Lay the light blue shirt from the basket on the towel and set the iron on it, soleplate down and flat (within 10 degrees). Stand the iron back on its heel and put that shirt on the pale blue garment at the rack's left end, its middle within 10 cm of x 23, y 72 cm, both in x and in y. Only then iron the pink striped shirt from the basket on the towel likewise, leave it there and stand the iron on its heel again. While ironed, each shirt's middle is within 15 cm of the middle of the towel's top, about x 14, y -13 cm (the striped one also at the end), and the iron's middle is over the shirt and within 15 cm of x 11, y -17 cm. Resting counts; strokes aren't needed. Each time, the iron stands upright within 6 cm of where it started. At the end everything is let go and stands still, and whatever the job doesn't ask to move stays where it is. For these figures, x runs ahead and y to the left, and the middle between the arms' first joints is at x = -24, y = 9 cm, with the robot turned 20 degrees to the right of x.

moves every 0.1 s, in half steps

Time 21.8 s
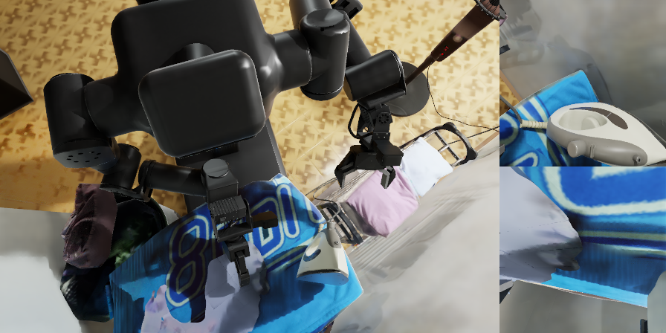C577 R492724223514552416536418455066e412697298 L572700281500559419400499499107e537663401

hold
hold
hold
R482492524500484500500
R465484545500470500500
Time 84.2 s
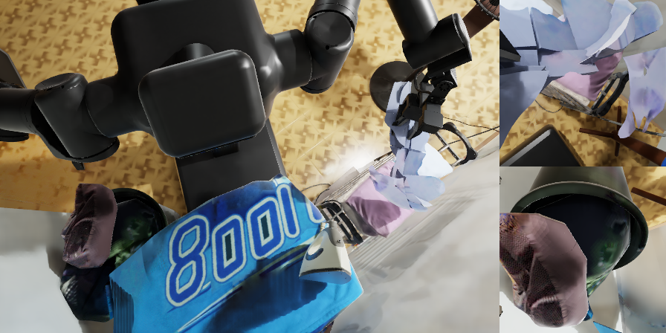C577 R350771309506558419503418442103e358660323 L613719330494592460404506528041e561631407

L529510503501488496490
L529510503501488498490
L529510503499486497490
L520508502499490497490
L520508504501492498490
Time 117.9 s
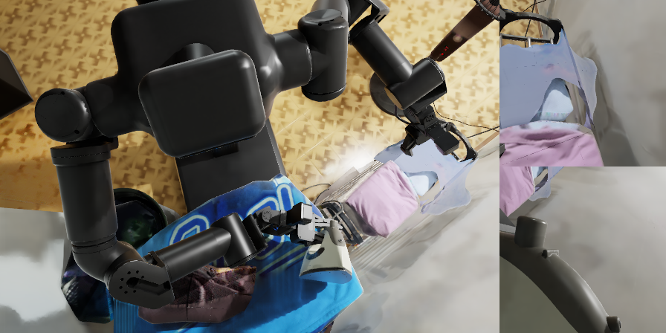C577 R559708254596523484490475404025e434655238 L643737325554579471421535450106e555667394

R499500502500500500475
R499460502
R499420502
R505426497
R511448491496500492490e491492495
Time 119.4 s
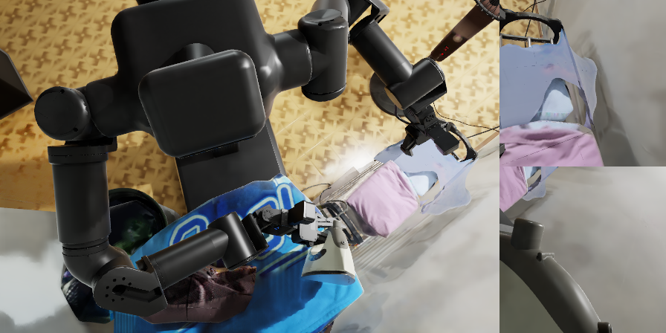C577 R559699255596523485490476403025e431651235 L643737325554579471421535450106e555667394

R490464493508502496490
R477430486517504493490
R464436474525506487490
R453462470530508484490
R445488468533510488490
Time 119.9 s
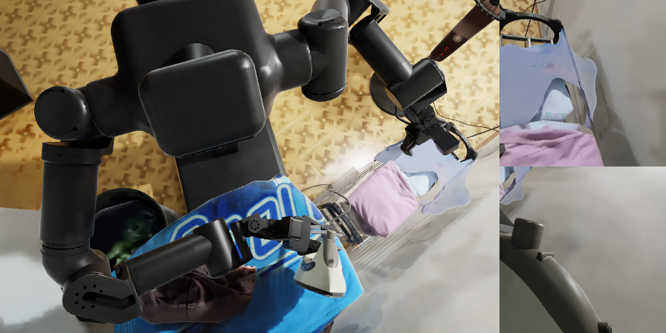C577 R551687250597517484484496401025e420650234 L643737325554579471421535450106e555667394

R446490472536510486490
R448482473536510484490e431528520
R446484472536510484490
R446484472536510484490
R448484473536508484490
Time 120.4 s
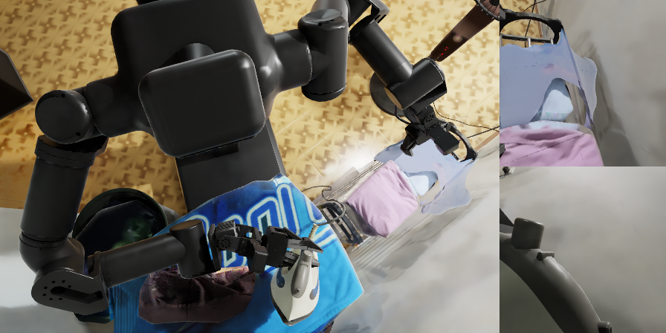C577 R538682241597509479477530407025e404654239 L643737325554579471421535450106e555667394

R447482475536508484490
R447482475535508484490
R447484475535508484490
R447486475535508484490
R445488474535508484490
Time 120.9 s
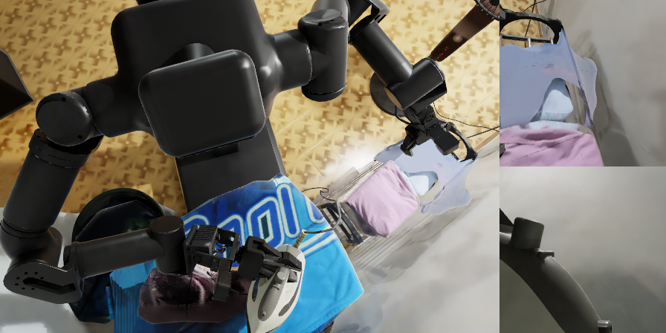C577 R525678233596503472476560424025e391655244 L643737325554579471421535450106e555667394

R445490476535508484490
R443494475535508484490
R443496474535508484490
R441500473535508484490
R441500473535508482490
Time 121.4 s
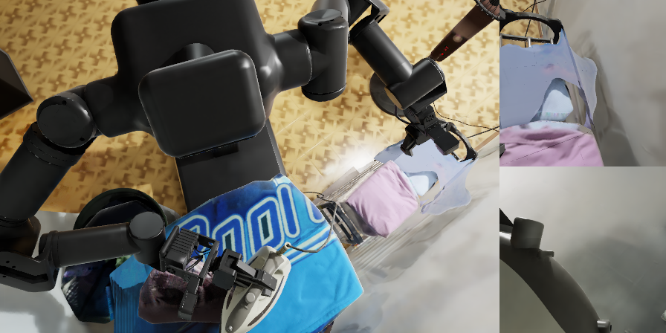C577 R510677224593500464480584449025e379653250 L643737325554579471421535450106e555667394

R440506472533508481490
R440510472533508483490
R438514470535508484490
R440514472533506483490
R464506488518502489490
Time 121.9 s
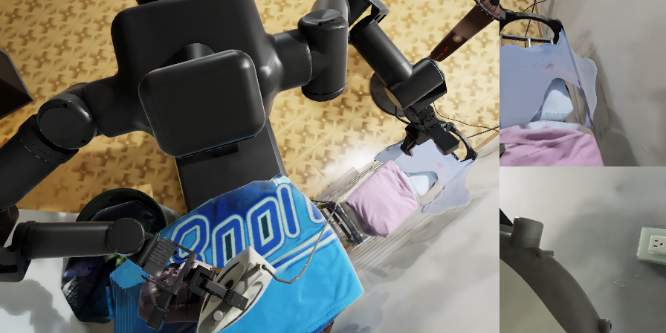C577 R495681215590499456490597477025e369649257 L643737325554579471421535450106e555667394

R464508487518504489490
R455510482528504486490
R463510484519504492490
R468508488514504490490
R471512491516502488490
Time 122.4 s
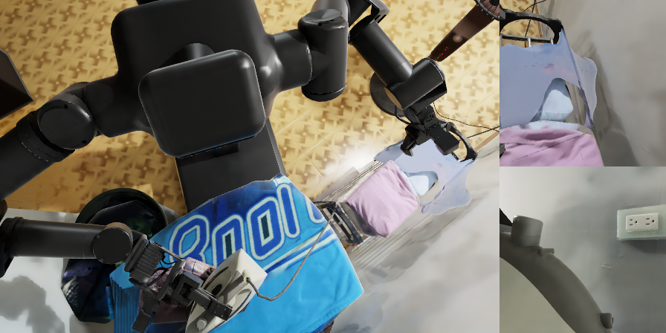C577 R486683210588500452497600495025e365646260 L643737325554579471421535450106e555667394

R471516491515502492490
R484516497508500494490
R495516503506500495490
R498520506506500495490
R501510509504498495490
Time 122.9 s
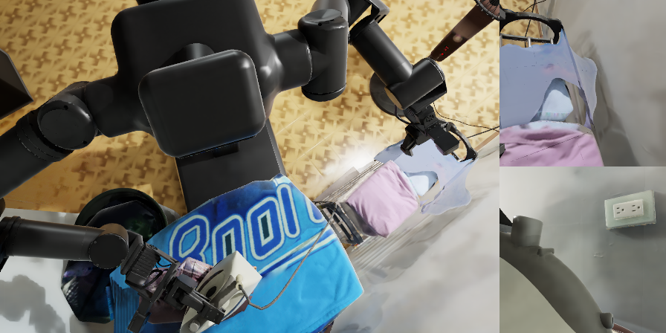C577 R482687207586500450499600500025e364646261 L643737325554579471421535450106e555667394

R501512511
R503512511
R503514511
R502514513
R502516513
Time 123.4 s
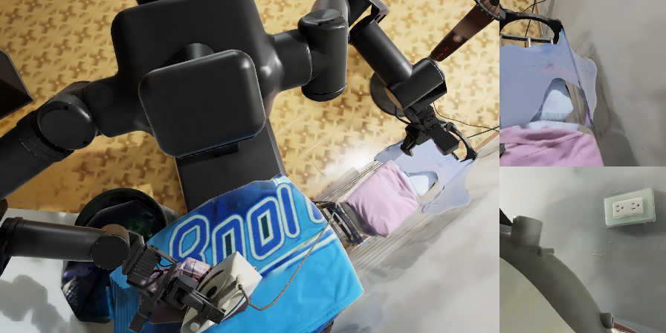C577 R482689207586499450500600500025e365647261 L643737325554579471421535450106e555667394

R502518513
R500516513504498499519
R500516513504498499519
R500516513504498499515
R498518512
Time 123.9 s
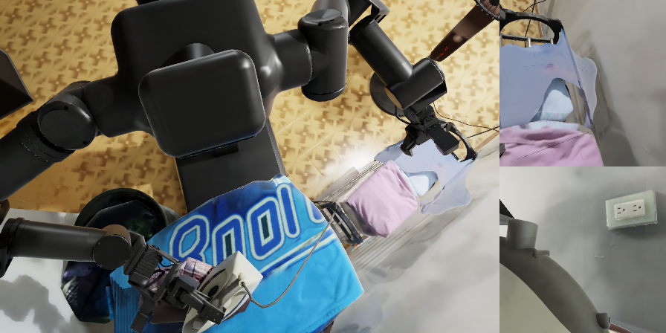C577 R483688207587498450502600498041e365647260 L643737325554579471421535450106e555667394

R496518511506498500500
R496518511506498500500
R497516510
R498510506
R499506504
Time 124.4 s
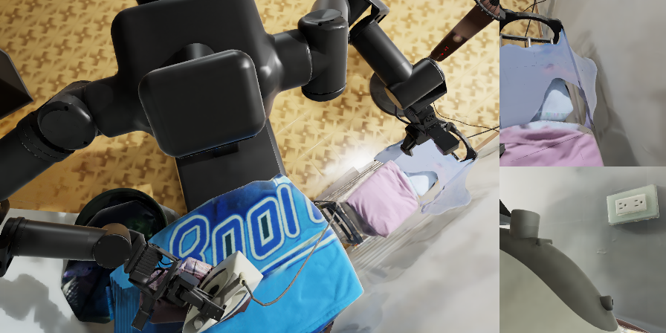C577 R483690209587499451502600501041e365647261 L643737325554579471421535450106e555667394

hold
hold
hold
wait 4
R500494500500500500490
R500490500500500500490
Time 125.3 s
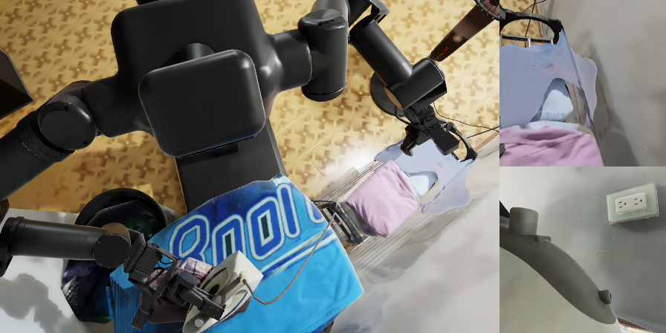C577 R483691209587499451501600501036e365647261 L643737325554579471421535450106e555667394

R500490500500500500461
R501492498498500499466
R501494496498500499475
R503494497498500499475
R503494497498500499475
R515458505492498504490
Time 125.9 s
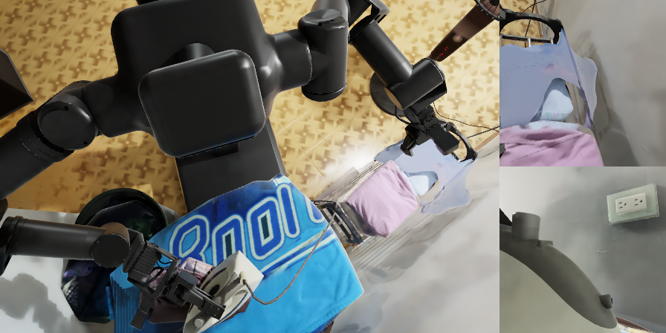C577 R483690209587501451500600501025e365647261 L643737325554579471421535450106e555667394

R525420512486496506490
R547420525471492505477
R564440531462490509476
R545470525478492503477
R547472530478492503490
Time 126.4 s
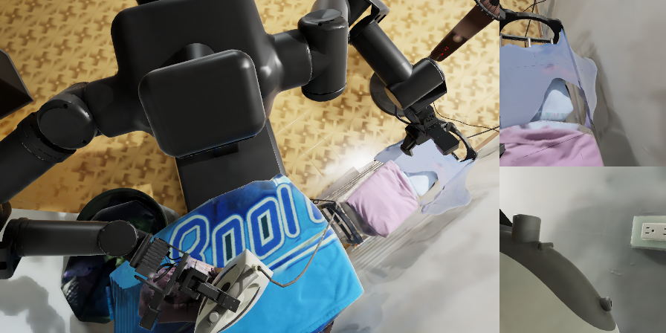C577 R492682215589502455489598482024e367648258 L643737325554579471421535450106e555667394

R557466531465492510490
R547466525478492503490
R547470525478492503490
R557470531465490510490
R568468538462488509490
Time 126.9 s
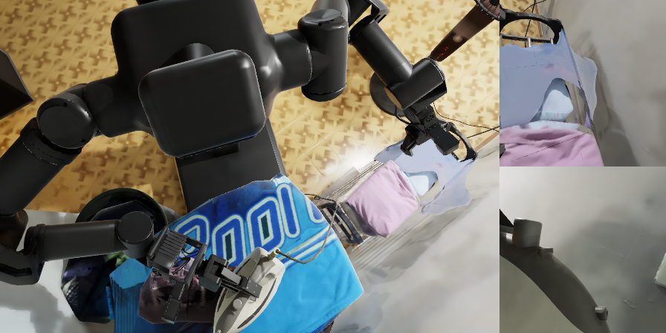C577 R505680223592502462480588457023e375652253 L643737325554579471421535450106e555667394

R564474535463488509490
R563480533463490511490e551504464
R563480533461490511490e554502463
R563482533462488509490
R561488532461488511490
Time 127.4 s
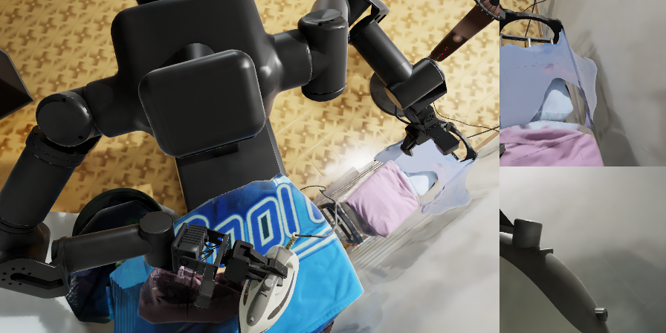C577 R520681231595506470474567430023e387654245 L643737325554579471421535450106e555667394

R559496531463488511490
R559496531463488509490
R559500531462490509490
R559502531461490511490
R557504531463488511490
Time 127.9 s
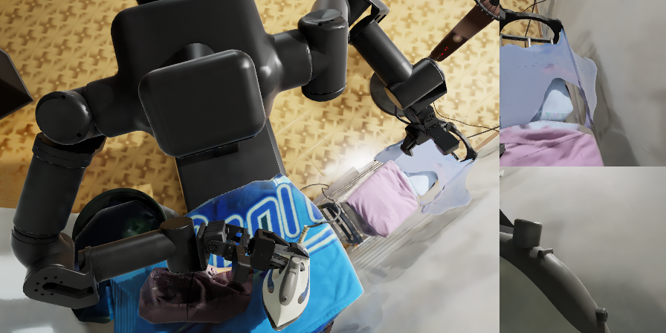C577 R533688240596512476473537411023e401655240 L643737325554579471421535450106e555667394

R558502529463488509490
R558504529463490509490
R559506531463488511490
R559504533463488511490
R559502531463490509490
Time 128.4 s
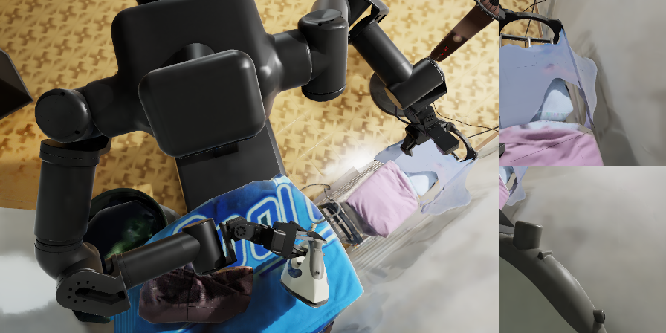C577 R546696247596519480479503402023e416654236 L643737325554579471421535450106e555667394

R559504531463488509490
R555504530465488510490
R539492517478494503490
R530494512483496501490
R527506508483496501490
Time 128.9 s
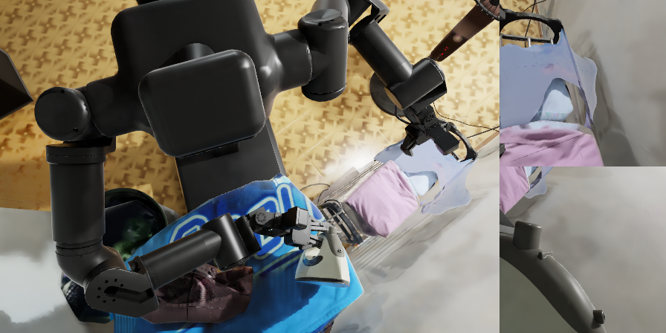C577 R555701252595525482487480403023e428652236 L643737325554579471421535450106e555667394

R522500509490496499490e514514509
R515498507495498496490e501522509
R510500501
R509500499
R508496501
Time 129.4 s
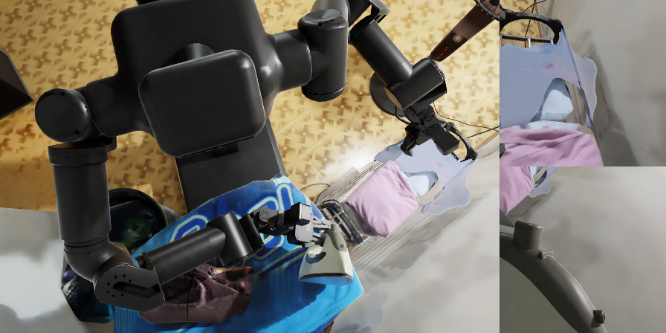C577 R557704253595524482488476404023e430656237 L643737325554579471421535450106e555667394

R506500502
R504502501
R503506503e493520508
R503510503e493522510
R499510502
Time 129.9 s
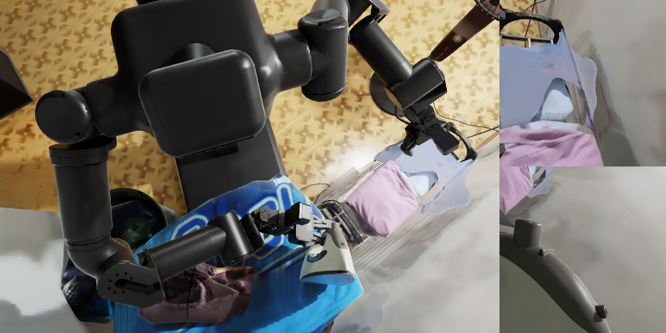C577 R558706254596522482488475404024e430659239 L643737325554579471421535450106e555667394

R500512500
R500510500
R498510499499500504522
R498508499501500504522
R500504500499500502518e494510505
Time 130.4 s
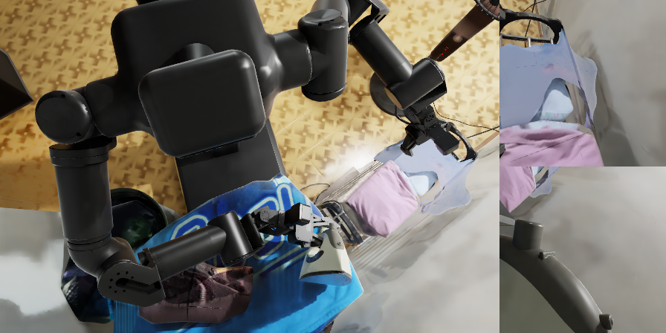C577 R558707253596523482488475404042e430659239 L643737325554579471421535450106e555667394

R500498500500500500505e494510505
R499500502
hold
hold
hold
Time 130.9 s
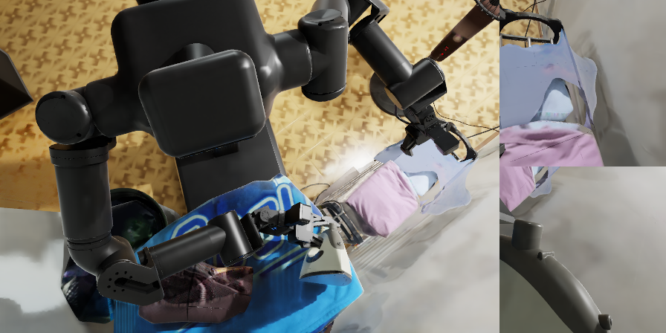C577 R558707253595524482488476404044e429660240 L643737325554579471421535450106e555667394

hold
hold
hold
R471494505
R442486511
R428486509
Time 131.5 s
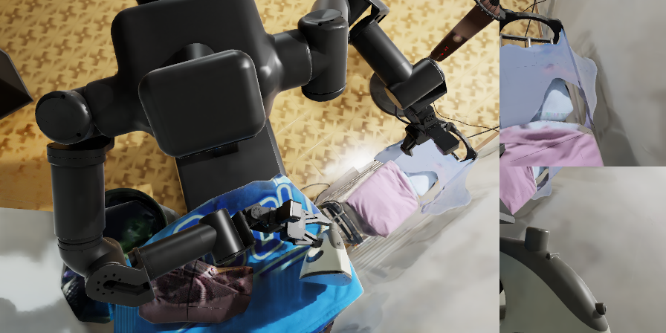C577 R551705255596523482488476404044e423659239 L643737325554579471421535450106e555667394

R453490504
R453490504
R441486508
R428486509
R453490504
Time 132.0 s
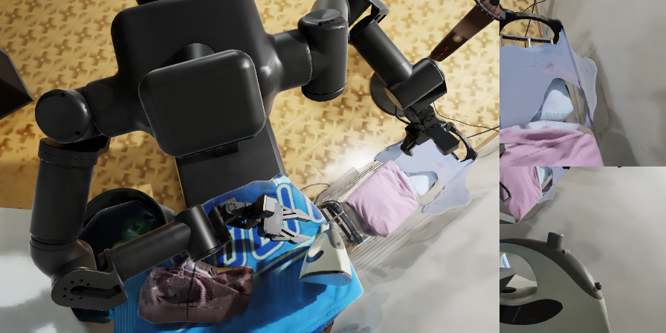C577 R536702258596523482488476404044e410655237 L643737325554579471421535450106e555667394

R454486498500500500513
R442478498498500499513
R430476495500500500508
R455484496
R454484494499502502514
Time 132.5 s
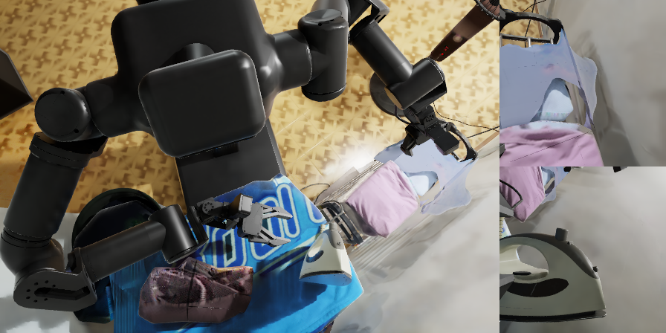C577 R523697257596523482488476404058e397649239 L643737325554579471421535450106e555667394

R442476496498500499514
R436474490498500499510
R454484492
R463484492499502502515
R465484497500500500514
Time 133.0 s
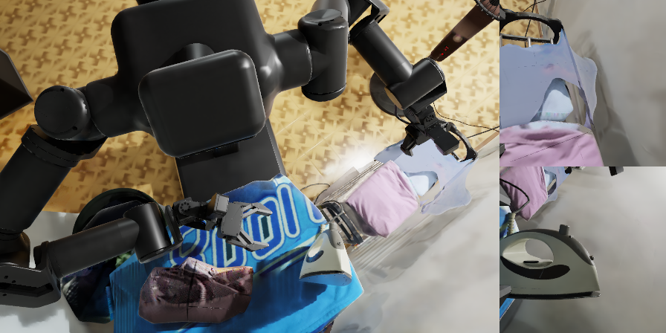C577 R511692257596523482488475404079e384643242 L643737325554579471421535450106e555667394

R468486494500500500509e457488522
R472492495
R477492495
R482494498
R486494498
